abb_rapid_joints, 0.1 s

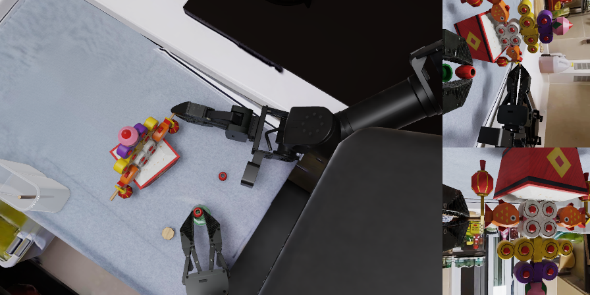R joints 4 -39 55 -94 53 28 -38, 406 -145 123, 95 33 -3, 3 1 100, 3. L joints 36 27 -24 -103 -2 -21 -12, 239 17 116, 65 -72 -24, -75 -66 -3, 19. Camera 176 27 926, 12 -19 -97, -84 -55 0
T_ROB_R: MoveAbsJ [4.2,-38.9,54.8,-94.0,52.7,28.2,-37.6], vmax, fine, tool0;
T_ROB_R: g_MoveTo 3.3;
T_ROB_L: MoveAbsJ [35.8,27.5,-23.7,-103.2,-2.0,-21.2,-11.9], vmax, fine, tool0;
T_ROB_L: g_MoveTo 19.3;

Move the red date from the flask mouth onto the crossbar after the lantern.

T_ROB_R: g_MoveTo 0.0;
T_ROB_L: MoveAbsJ [35.7,26.9,-23.0,-100.5,-2.6,-30.4,-9.7], vmax, fine, tool0;
T_ROB_L: g_MoveTo 0.0;
